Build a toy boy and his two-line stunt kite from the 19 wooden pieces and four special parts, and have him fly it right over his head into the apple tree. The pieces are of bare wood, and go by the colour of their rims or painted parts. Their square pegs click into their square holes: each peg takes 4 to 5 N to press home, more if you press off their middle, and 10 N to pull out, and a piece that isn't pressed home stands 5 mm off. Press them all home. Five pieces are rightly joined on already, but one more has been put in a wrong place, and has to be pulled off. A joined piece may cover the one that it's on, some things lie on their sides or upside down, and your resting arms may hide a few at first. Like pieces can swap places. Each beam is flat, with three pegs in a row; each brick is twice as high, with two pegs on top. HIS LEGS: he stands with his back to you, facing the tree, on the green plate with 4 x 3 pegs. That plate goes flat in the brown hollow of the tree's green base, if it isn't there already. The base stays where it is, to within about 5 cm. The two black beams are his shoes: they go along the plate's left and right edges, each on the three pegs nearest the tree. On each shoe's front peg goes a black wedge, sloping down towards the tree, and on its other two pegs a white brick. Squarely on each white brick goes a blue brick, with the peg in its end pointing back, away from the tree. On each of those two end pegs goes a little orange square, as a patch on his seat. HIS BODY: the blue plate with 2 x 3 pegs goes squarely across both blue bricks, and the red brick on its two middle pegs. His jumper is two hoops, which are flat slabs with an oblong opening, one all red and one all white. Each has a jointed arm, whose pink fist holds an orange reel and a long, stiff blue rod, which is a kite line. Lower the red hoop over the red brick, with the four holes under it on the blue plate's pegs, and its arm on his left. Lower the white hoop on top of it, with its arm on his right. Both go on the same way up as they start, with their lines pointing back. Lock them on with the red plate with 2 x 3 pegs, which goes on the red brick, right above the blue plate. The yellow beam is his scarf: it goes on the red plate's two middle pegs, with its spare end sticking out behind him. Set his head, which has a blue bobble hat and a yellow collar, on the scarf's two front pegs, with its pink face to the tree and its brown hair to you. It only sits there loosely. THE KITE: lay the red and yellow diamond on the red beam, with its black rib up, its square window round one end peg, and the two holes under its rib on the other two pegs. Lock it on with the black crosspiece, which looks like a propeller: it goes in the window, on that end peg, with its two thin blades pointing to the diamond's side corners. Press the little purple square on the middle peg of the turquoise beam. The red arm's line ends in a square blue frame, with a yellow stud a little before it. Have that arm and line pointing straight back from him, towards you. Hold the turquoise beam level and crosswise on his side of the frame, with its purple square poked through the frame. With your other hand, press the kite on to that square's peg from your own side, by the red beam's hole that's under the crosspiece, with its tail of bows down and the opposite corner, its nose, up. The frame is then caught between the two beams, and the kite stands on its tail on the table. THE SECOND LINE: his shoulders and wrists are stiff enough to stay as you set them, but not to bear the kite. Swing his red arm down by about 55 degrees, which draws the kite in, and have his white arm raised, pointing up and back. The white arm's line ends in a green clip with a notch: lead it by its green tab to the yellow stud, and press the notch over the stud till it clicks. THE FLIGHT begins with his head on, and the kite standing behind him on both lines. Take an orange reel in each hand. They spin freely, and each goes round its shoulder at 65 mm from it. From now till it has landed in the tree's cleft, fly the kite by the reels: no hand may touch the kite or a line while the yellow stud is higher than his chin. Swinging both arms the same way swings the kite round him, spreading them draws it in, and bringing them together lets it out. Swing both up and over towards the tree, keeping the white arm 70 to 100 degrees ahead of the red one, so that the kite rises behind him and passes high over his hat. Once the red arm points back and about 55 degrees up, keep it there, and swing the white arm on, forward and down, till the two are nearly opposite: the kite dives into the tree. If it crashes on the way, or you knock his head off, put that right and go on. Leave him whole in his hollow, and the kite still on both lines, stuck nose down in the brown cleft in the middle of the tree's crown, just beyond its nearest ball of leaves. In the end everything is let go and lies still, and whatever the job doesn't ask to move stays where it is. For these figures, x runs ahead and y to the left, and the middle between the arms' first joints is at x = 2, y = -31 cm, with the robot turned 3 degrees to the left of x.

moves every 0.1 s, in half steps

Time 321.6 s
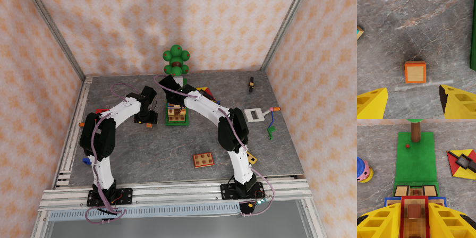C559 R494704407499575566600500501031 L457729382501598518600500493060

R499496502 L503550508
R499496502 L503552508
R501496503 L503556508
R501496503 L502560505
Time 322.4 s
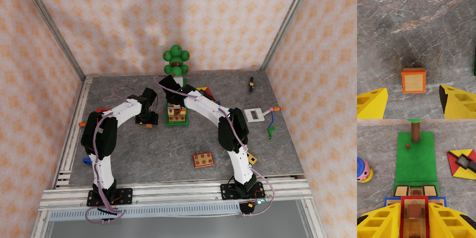C559 R494704407499575566600500501031 L457733383502598520600500493060

R499496502 L499546502
R501496503 L500546500
R501496503 L500546500
R499496502 L498546499
R501496503 L498546499
R501496503 L498546499
R499496502 L498546499
R499496502 L498546499
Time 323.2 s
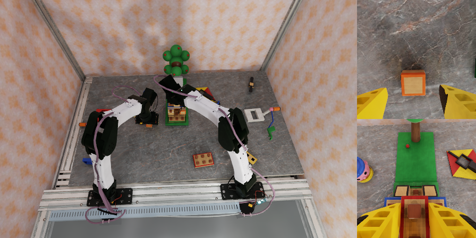C559 R494704407499575566600500501031 L457735384502598519600500493060

R501496503 L499540497
R501496503 L500522500
R499496502 L500506504
R499496502 L502498505
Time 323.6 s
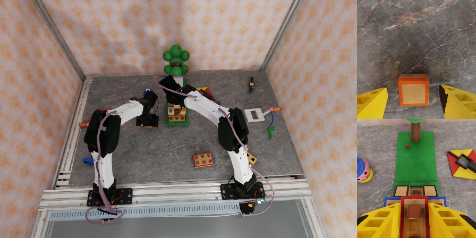C559 R494704407499575566600500501031 L457739383501599517600501493060

R499496502
R501496503
R499496502
R499496502 L499500502502500501460
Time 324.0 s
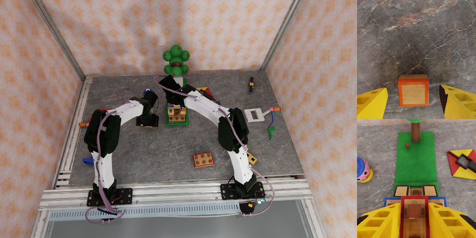C559 R494704407499575566600500501031 L457739383501598517600500493051

R499496502 L499500502502500501460
R501496503 L500500500500500500460
R501496503 L500500500500500500470
R499496502 L500500500500500500471
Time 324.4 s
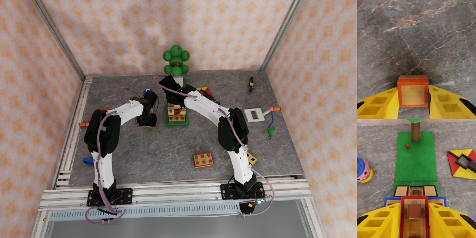C559 R494704407499575566600500501031 L457739384501598518600500493030

R499496502 L500500500500500500471
R501496503
R499496502
R499496502
R501496503
R499496502
R499496502
R501496503
R501496503
R499496502
R499496502
R501496503
R499496502
R499496502
R499496502 L495470497505500498490
R501496503 L489440495510498498490
R501496503 L494432499521494499490
R499496502 L496428503530490497490
R499496502 L503438508541482498490
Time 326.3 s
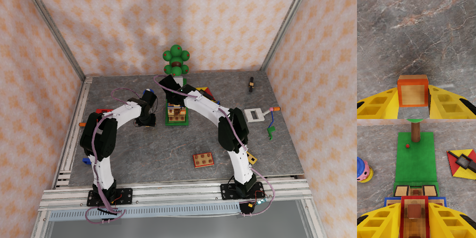C559 R494704407499575566600500501031 L457734382502597523600500494031

R501496503 L511448519548478497490
R499496502 L513448527554474495490
R499496502 L513442533558472491490
R499496502 L511432537563470486490
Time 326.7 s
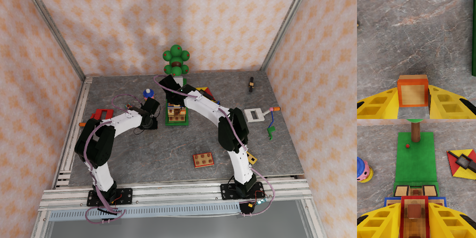C559 R494704407499575566600500501031 L459734380499592539600500502031

R501496503 L511424537564468483490
R501496503 L509420536563468480490
R499496502 L508418533563468478490
R499496502 L506416528562468475490
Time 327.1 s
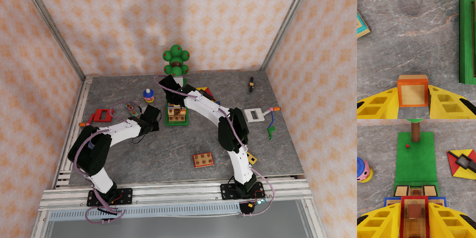C559 R494704407499575566600500501031 L461730380499582558599492513031

R501496503 L506414523561468472490
R501496503 L504412518561468468490
R499496502 L501408516560468465490
L496406512559468462490
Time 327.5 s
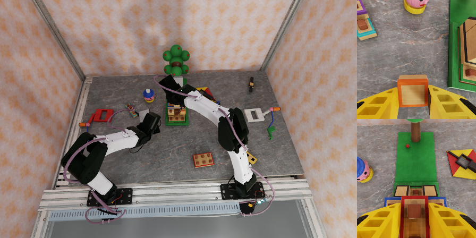C559 R494704407499575566600500501031 L461726378500569573596479520031

R501496503 L496404509558468460490
R499496502 L502412514555468461490
R499496502 L506420519554470460490
R501496503 L524424537551470456490
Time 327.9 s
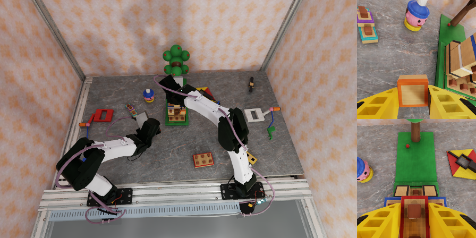C559 R494704407499575566600500501031 L463721377501554584589461524031

R499496502 L537426547550470453490
R499496502 L546434552548470453490
R499496502 L548438551546470452490
R499496502 L551430550548470448490
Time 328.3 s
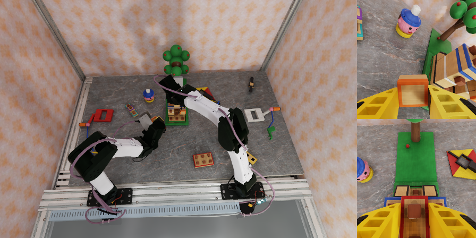C559 R494704407499575566600500501031 L469720381499541591579445526031

R499496502 L550422547550470444490
R499496502 L545428540548470444490
R501496503 L541434534546472443490
L537440525543472441490
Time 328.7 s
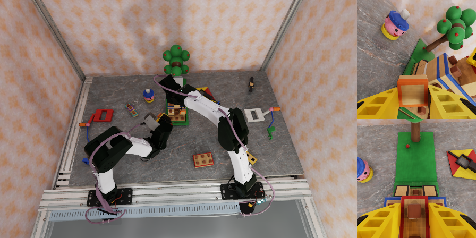C559 R494704407499575566600500501031 L476719385498529596566428523031

L535446520541474440490
R499496502 L531450513541474440490
L530456508539474439490
L525462504537476438490
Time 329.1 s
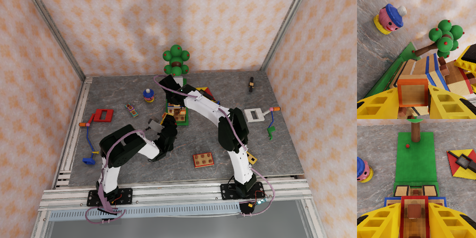C559 R494704407499575566600500501031 L483719386494515599544412516031

R499496502 L523466498536476437490
R499496502 L519472494534478436490
L513478491531478437490
R501496503 L507474495525482450490
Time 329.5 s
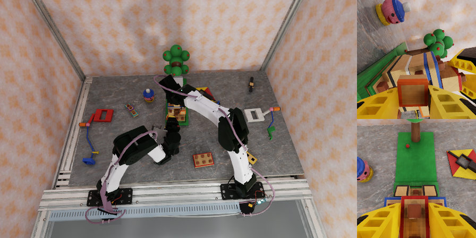C559 R494704407499575566600500501031 L487720384490506599525404509031

L501478498522484455490
L500480500521484459490
L500486500517488466490
L501488507512490475490
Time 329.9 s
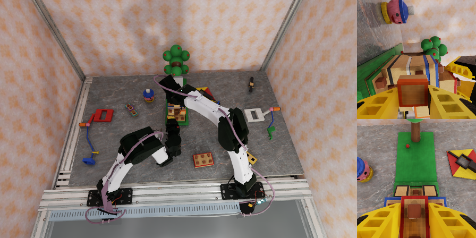C559 R494704407499575566600500501031 L487721383485501599508400502031

L500482513510492480490
L499482520507494486490
L497486523505494489490
L497488519504494491490
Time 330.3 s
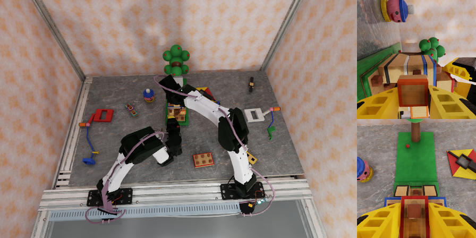C559 R494704407499575566600500501031 L488720384485500599504400501030

L497490519505494494490
L496492516504496496490
L496492513504496496490
L496488513504496496490
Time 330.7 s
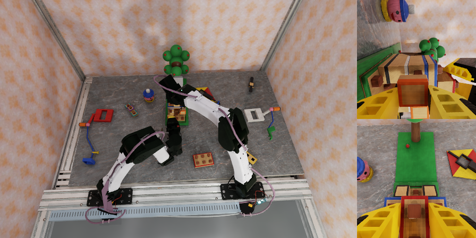C559 R494704407499575566600500501031 L488721384484500599503400500031

L496486513504496496490
L496488513504496496490
L494488513504496496490
L494488513504496496490
L495488511504494496490
L495488511504494496490
L496488512504496496490
L496488512504496496490
L496490512504496497490
L496490512502496496490
L496490512502496496490
L496490512504496497490
L496490512504496497490
L496490512504496497490
L496490512504496497490
L496490512504496497490
L496490512504496497490
L496490512
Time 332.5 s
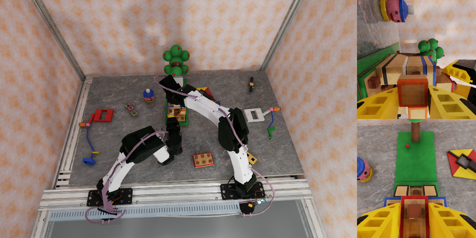C559 R495704407499575566600501501031 L488720385484499599502400499031

L496492507
L498496504
hold
hold
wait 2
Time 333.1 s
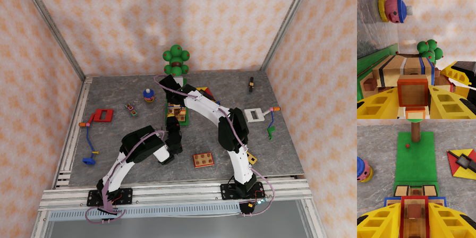C559 R495704407499575566600501501031 L488719386483498599501400498031

hold
hold
hold
L500500504
L504500515496498498490
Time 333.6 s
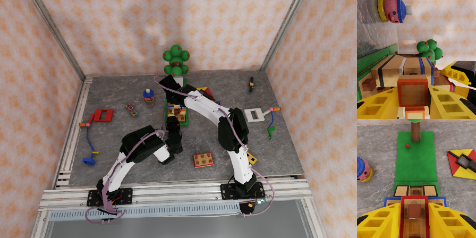C559 R495704407499575566600501501031 L488719386483498598501400498031

L504500520
L504502515494500499490
L502508505493500501490
L504508500495502502490
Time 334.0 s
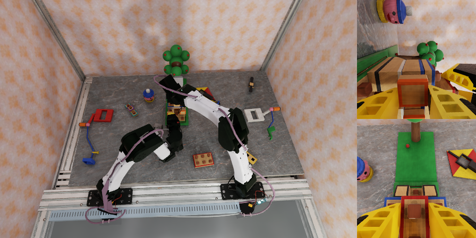C559 R495704407499575566600501501031 L488719389481499598501400499031

L504502500
L504500500
L504500500
L504500500
L504500500
L504500500
L504498500
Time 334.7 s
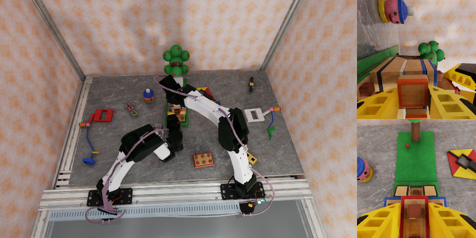C559 R495704407499575566600501501031 L488720389481500598501400500031

L503496499
L503494499
L503492499
L503492499
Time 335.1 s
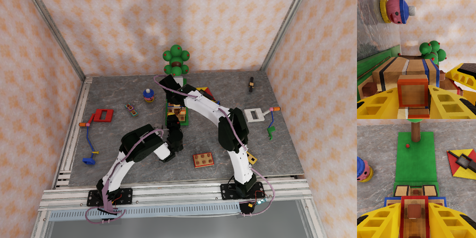C559 R495704407499575566600501501031 L488720389481501598502400501031

L503492499
L503492499
L503490499
L503490499
L503492499
L503490499
L503490499
L503490499
L503490499
L503490499
L503490499
L503490499
L503490499
L503490499
L503492499
L503494499
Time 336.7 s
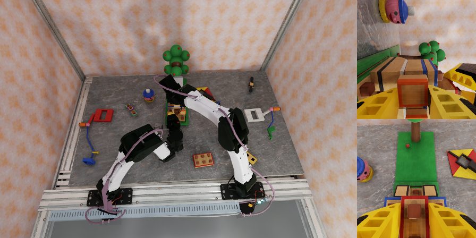C559 R495704407499575566600501501031 L488720389481500598501400501031

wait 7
L501498503
L504498506
L504496509
L505496507
L504498506
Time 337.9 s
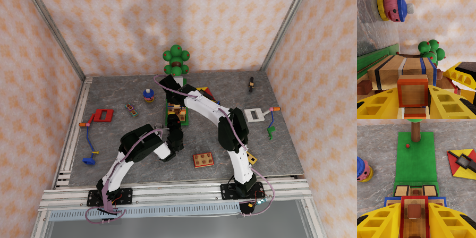C559 R495704407499575566600501501031 L489719389482500598501400501031

L500500504
L500498504
L500498504
L500498504
L500498504
L500498504
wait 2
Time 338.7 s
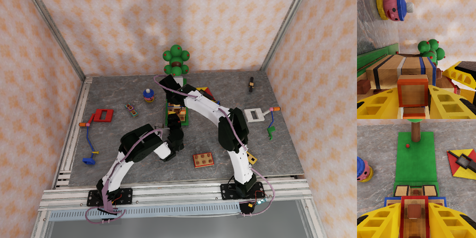C559 R495704407499575566600501501031 L489719389482500598501400500031

hold
hold
hold
hold
hold
hold
hold
hold
hold
L498502499
L497502501
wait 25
L499502502
L498502504
L499502506
L498502508
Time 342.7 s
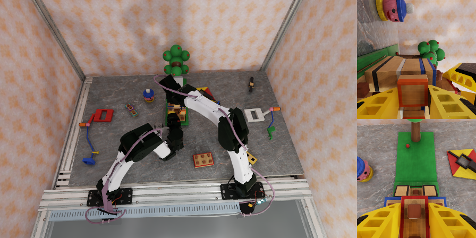C559 R495704407499575566600501501031 L488719390482500598501400500031

L499502506
L502502505
L502502505
L502502505
L502502505
L502502505
L502502505
L502502505
L500502504
L502502505
L502502505
L502502505
L502502505
L501502507
L502502510
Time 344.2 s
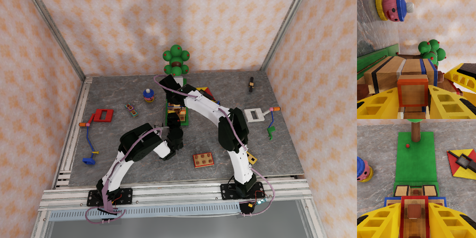C559 R495704407499575566600501501031 L488719391482501598501400501031

R495508493498498499490 L504508506496502503490
R492514485494496499490 L505516503496504504490
R488522479489494499490 L508524502492506507490
R486528471486492497490 L510530503490508511490
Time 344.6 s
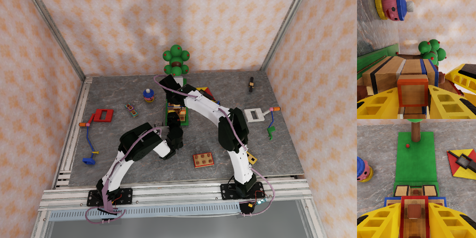C559 R495704407499575566600501501031 L488719392483501598501400501031

R487526471487492498490 L509530500490506511490
R490526475487494498490 L509530500489506513490
R490526475487494498490 L509530500489506513490
R495518484492496498490 L507520499494504508490
R497512492496498500490 L504512497496502504490
R501506498500500500490 L502506496498500504490
R503498504503502499490 L500500496500498500490
L500500496
L500500496
L500500496
L500500496
L500500496
L500500496
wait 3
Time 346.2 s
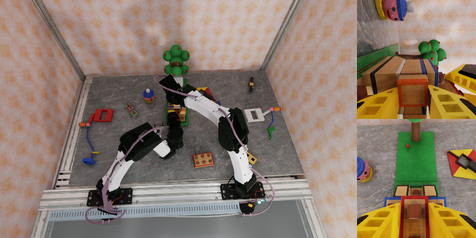C559 R495704407499575566600501501031 L488719392482501598500400501031

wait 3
L501500503
L501500507
R501518485493498496490 L498498513
R501534467483494494490 L496496516
R504550451474492489490 L494494521
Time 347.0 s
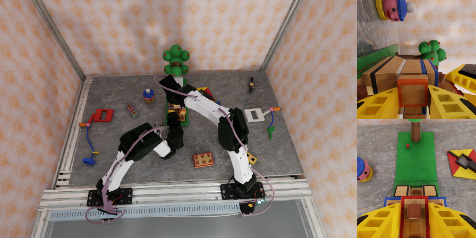C559 R495704407499575566600501501031 L488719392482501598501400501031

R506564434465488485490 L492492525
R507576419457486483490 L490490529502502496490
R510588400448484479490 L489490530
R511588401448484479490 L489490526
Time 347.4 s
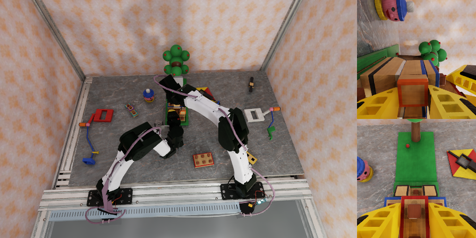C559 R495704407499575566600501501031 L488719393482501598501400501031

R511588402450484480490 L490490524
R512588403450484480490 L490490524
R511588402450484480490 L490490524
R509570424460488482490 L493492519
R508556444469490487490 L495494515501500498490
R506546456476492490490 L495494511
R506546456476492490490 L495496511
R505536467482494491490 L496496509
R504528473486496493490 L496496507
R504522479489496495490 L497498505
R503518486491498496490 L496498503
R504514488493498496490 L497498501
R504510493496500498490
R504506497498500499490 L498500499
R504504500500502500490 L500500500500500500490
R503500504 L501500498
R504502502
R502500501
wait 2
R502500501500500500526 L498500499500500500525
R502500501500500500526 L498500499500500500525
R500500500500500500522 L498500499500500500522
R497496501
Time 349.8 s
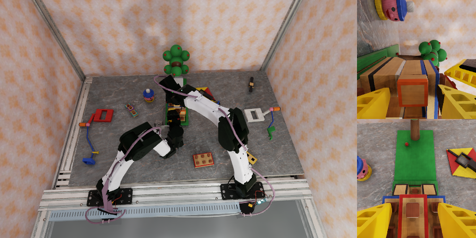C559 R495705407499576565600500501055 L488719393482501598501400501054

R496496503
R498494504
R497494505
R496466498504500504500 L503492481501500498500
R496436491508500506500 L506484465502500496500
R497412487509500509500 L504476455503498495500
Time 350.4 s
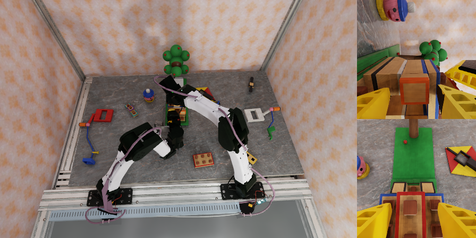C559 R496705406501577564600498501055 L489720391482502598502400502054

R499386484513500511500 L510474445502500496500
R498362477513500513500 L510472445501500498500
R512352470514500512506 L511472465496502509500
R526350466515498510506 L512476486491504518500
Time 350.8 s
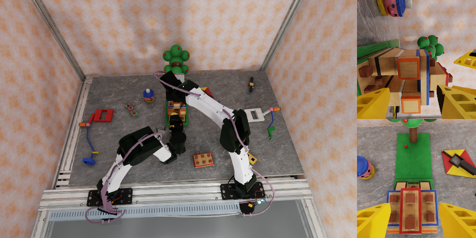C559 R497695404500577564600500501059 L492717384484502599502400503054

R530374470513498509500 L507482499490504520500
R550408480507496499500 L507490504487508527500
R570438490503494490500 L511494505484510532500
R570454495501492489500 L513492506484512532500
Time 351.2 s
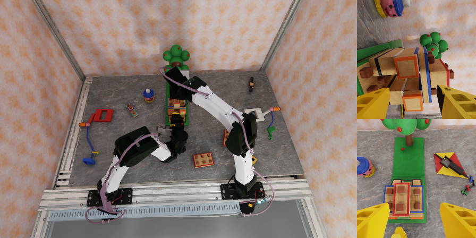C559 R503687400501577564600497502061 L493717384486507599513401508054

R585468495498490486500 L514490507482514531500
R587478492495486484500 L514490507482514531500
R582484487492484485500 L512490508482514531500
R581484485489482486500 L507490508482514531500
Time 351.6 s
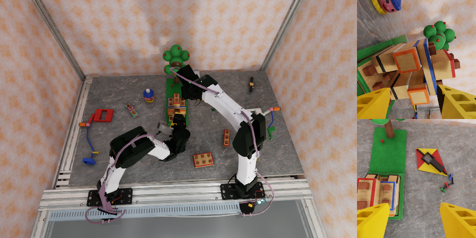C559 R517689400508580559599487504061 L494717384491514599527405516054

R580484482489480486500 L503492508479514532500
R575484479491480487500 L503492508480512530500
R575486475490480488500 L500490504480512530500
R574486472490478488500 L499492502480514530500
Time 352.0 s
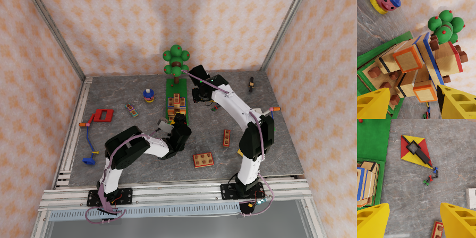C559 R531692397513584552597478511061 L495719384494522597541412523054

R572486473489478490500 L496492500480514530500
R572488469488478492500 L491492500479514530500
R571492464487478491500 L490492497479512530500
R566494461487478491500 L490490497479512528500
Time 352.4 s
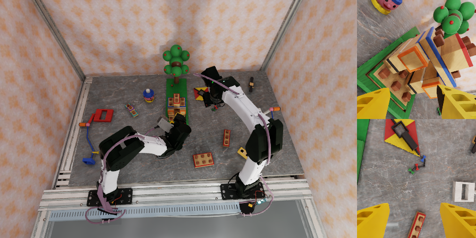C559 R544695393516588545594473519061 L493720383496532595554421529054

R566494457486478493500 L487490494479512528500
R563496453487476496500 L482492491477514529500
R562496452487476496500 L480490490478512527500
R559498449486476497500 L479490488478512527500
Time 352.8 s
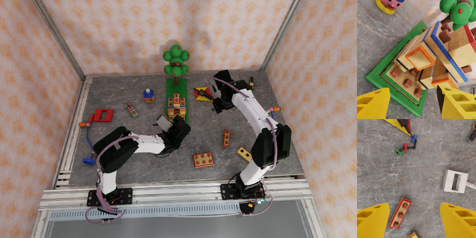C559 R556698386519591536591470528061 L491721381497542591565432534054

R555500447486476497500 L479490485478512527500
R552502445485476499500 L477490484478512527500
R547502441484474501500 L471490481476512526500
R546504438486474502500 L469488478476512526500
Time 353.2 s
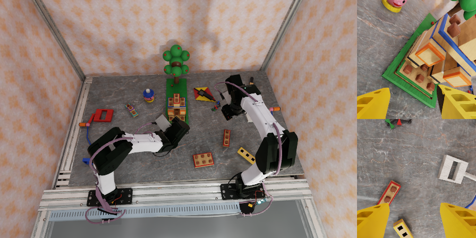C559 R566702378519594528588471538061 L488722378496552585574444538054

R542506438485474504500 L469488478477512524500
R538508432485474504500 L466486474475512523500
R535510430486474506500 L463486471474512525500
R530510430486474506500 L463486471475512523500
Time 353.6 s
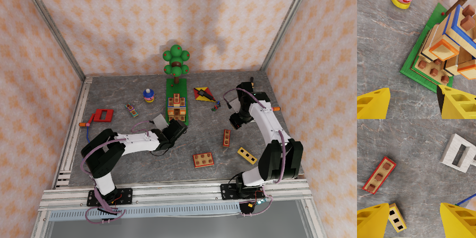C559 R574706369518596520585474546061 L484722374495561579580456540054

R527512428487474509500 L461486467475512523500
R523514427486472511500 L456486463472512524500
R519516427485474513500 L455486464473510522500
R513516424487472513500 L453482461473510522500
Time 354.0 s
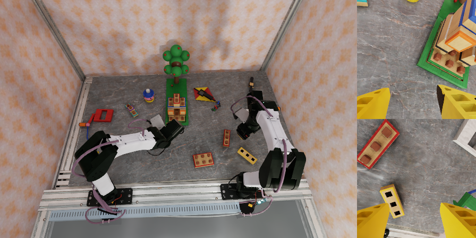C559 R581711356515598511581482555061 L478722368492571570587471540054

R508518421488472516500 L450482457471510523500
R503520421488472516500 L451482455471510523500
R498524423488472519500 L445480448469510522500
R493532425488472521500 L437480442466512523500
